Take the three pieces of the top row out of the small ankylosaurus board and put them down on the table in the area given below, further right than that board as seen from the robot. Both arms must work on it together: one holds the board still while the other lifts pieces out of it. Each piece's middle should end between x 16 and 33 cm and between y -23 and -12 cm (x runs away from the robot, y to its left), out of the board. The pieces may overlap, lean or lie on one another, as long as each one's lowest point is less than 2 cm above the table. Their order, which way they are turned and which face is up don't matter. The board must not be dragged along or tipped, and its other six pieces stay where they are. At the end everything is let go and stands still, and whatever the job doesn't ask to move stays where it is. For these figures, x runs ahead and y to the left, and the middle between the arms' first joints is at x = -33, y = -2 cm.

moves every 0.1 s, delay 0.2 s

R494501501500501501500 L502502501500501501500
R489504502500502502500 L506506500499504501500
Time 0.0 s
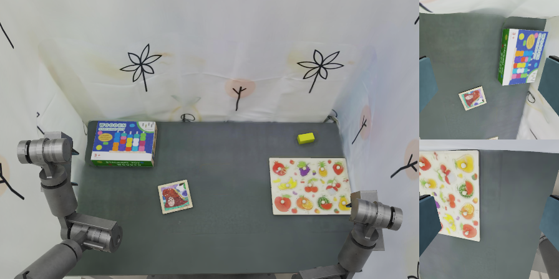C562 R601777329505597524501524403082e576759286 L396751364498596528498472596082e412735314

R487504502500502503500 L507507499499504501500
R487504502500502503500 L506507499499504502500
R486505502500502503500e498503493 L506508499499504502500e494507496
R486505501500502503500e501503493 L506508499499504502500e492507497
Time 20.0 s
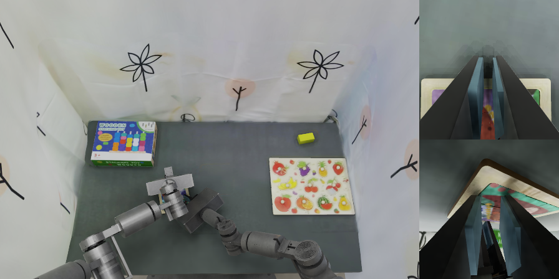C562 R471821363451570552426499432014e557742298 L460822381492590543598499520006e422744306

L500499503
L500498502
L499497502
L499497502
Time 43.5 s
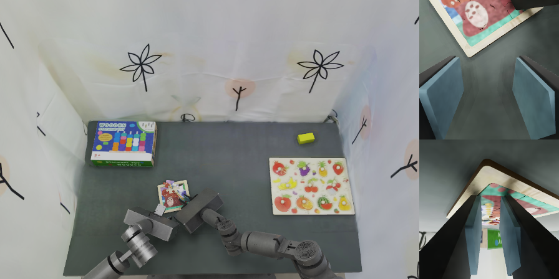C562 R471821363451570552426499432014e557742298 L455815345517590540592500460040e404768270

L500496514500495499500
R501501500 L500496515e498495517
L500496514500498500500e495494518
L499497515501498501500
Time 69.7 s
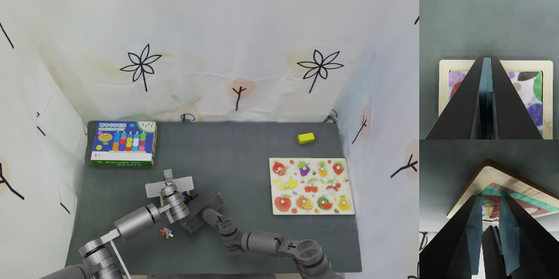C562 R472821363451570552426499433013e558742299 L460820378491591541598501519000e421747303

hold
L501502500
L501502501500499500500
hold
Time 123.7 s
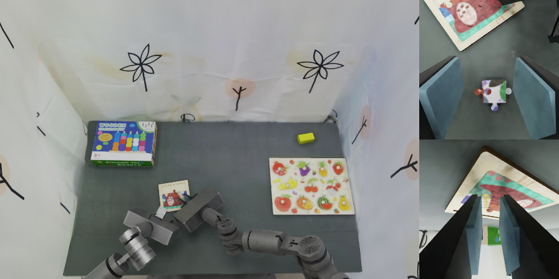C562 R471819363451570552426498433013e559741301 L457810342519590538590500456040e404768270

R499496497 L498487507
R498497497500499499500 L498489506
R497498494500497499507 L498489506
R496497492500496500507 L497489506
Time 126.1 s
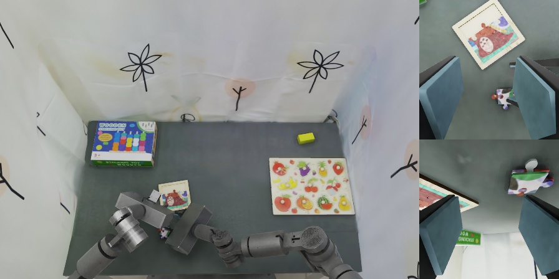C562 R461815341442573536448500415047e561737306 L454795350519590538590500456040e404764282

R497500495500498500500
R497500496500498499500
R498500497 Le496499503
R498499498 Le496499503
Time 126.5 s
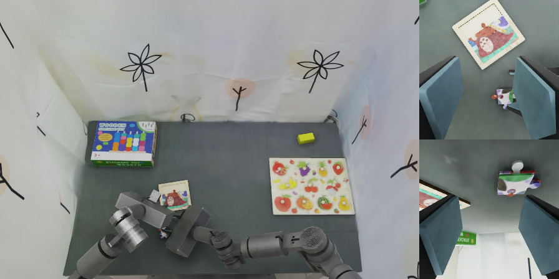C562 R460816339442574534450500413047e560737306 L454795350519590538590500456040e404764282

R499500497500499500500
R499500497
R499500497500498500500
R498500497
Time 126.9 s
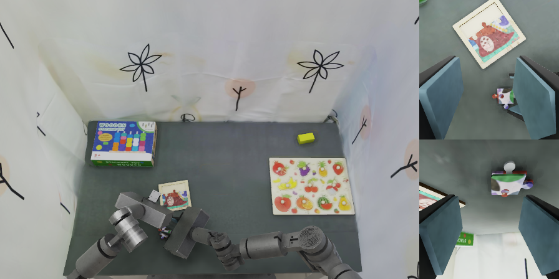C562 R459815337441574533451500413047e560736306 L453795350519590538590500456040e403763283

R499500499
R499500498
R499500498500499500500
R499500498
R499499499
R498500498500499500500
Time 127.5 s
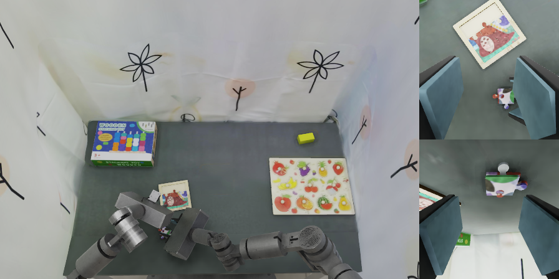C562 R458816336441574532453500412047e559736306 L453795350519590538590500456040e403763283

R498500497
R499500498501499500500e501504497
R499500498e501504496
R499501497499499500500
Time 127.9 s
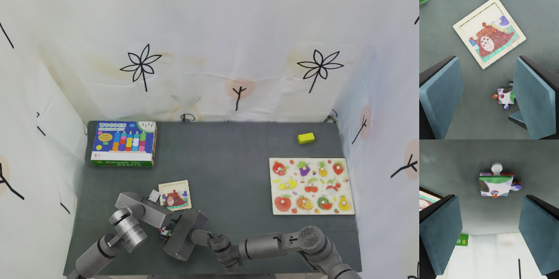C562 R458816335440574531454501411047e559736306 L453795350519590538590500456040e403763283

hold
hold
hold
hold
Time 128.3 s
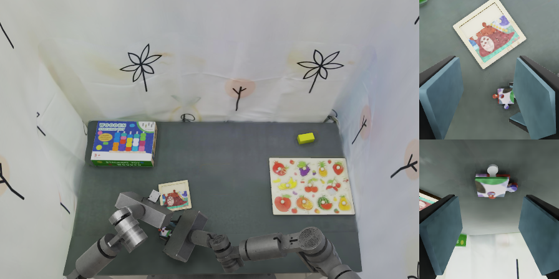C562 R457816334440574530455500411047e559737305 L453795350519590538590500456040e403763283

R497503501500500500495
R495507502500501500495
R494507502
R496505501
R497506501
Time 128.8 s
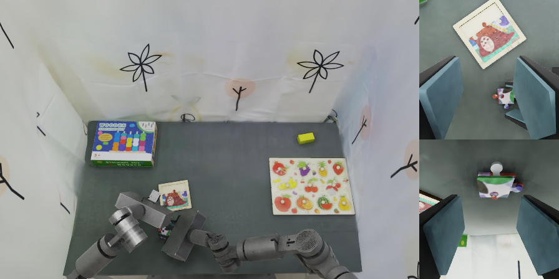C562 R456817336440574531455501411043e557737304 L453795350519590538590500456040e403763283

R497506501
R498505500
R498505500500501500500
R499504500
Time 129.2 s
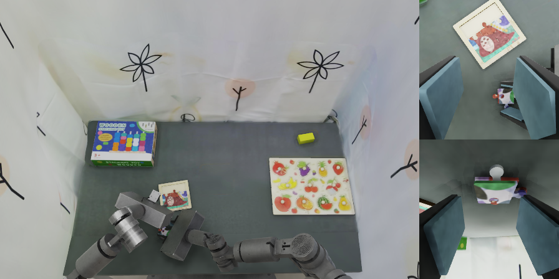C562 R455820336440574531454501411043e554738301 L453795350519590538590500456040e403763283

R499503499
R500503500
R500503500
R500502500
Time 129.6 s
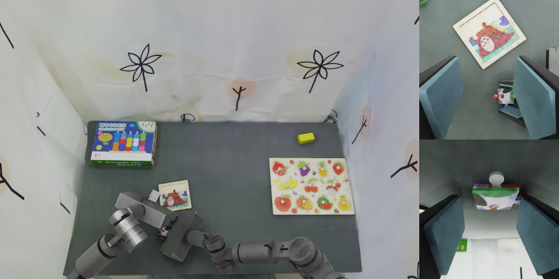C562 R455822336441574532454501411043e553739300 L453795350519590538590500456040e403763283

R500502500
R500502499
R501502499
R500500500500500500500
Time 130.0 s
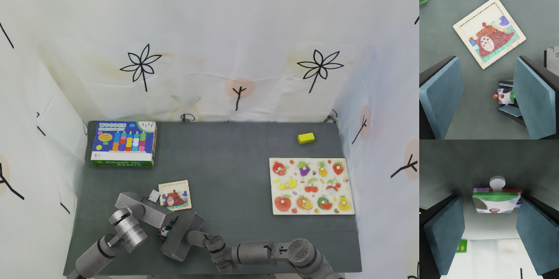C562 R455822336441574532454501411043e553739299 L453795350519590538590500456040e403763283

R500500500
R498499500
R499497501
R499498501
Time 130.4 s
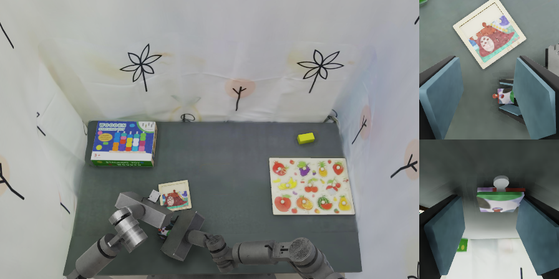C562 R455822336441574532454501411042e553739299 L453795350519590538590500456040e403763283

hold
hold
R500501499499501500500
R500502498
R500501498
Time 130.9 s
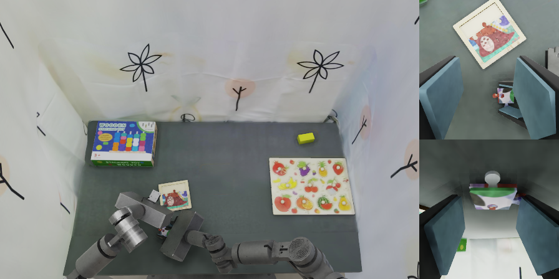C562 R454821336441574532454501411042e553739299 L453795350519590538590500456040e403763283

R500502500
R500502500
hold
R500501499
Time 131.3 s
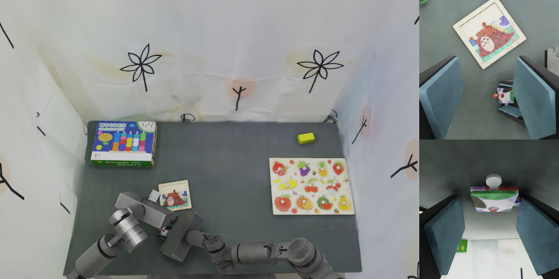C562 R455822336441574532453501412042e553739299 L453795350519590538590500456040e403763283

R501502500
R500501500499500500495
R500500500500500500495
R500500500500500500495
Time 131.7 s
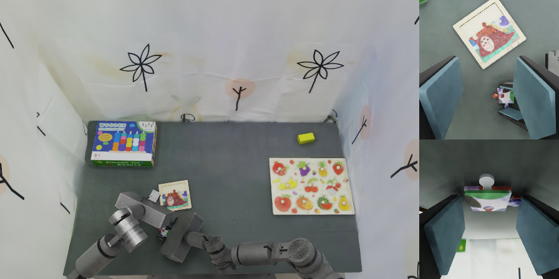C562 R454822335441574531454501411041e553739299 L453795350519590538590500456040e403763283

R502504503500501500495
R501500501500500500495
R500500499499500500495
R500500500500500500495
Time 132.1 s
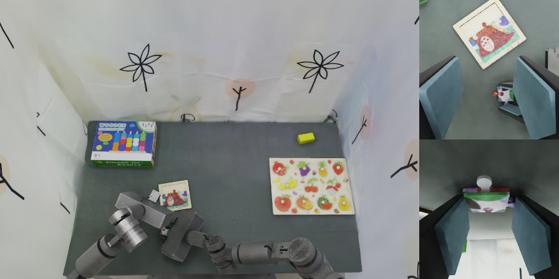C562 R455822336441574531454501411034e553739299 L453795350519590538590500456040e403763283

R500500500500500500495
R500500500500500500495
R500500500500500500495
R500500500500500500495
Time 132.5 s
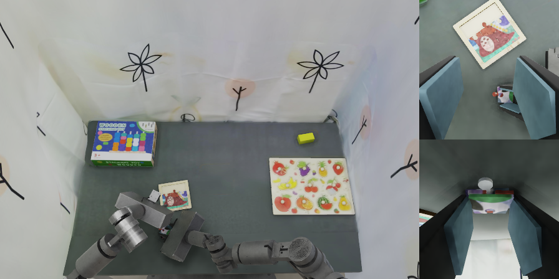C562 R455822336441574531454500411028e553739299 L453795350519590538590500456040e403763283

R500500500500500500495
R500498500500500500507
R500497501
R500499501501500500514
